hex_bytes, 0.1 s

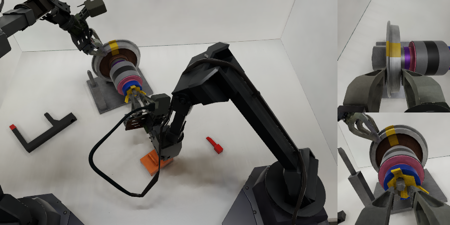R -102 594 461, -45 1 89, 85 32 42, 19. L -220 534 609, 44 87 21, 44 -1 -90, 23. Camera 715, -1 83 56, 100 1 0

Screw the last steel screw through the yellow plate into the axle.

7FC7FC7FC80A7F0576BA4800800800800800800FE1
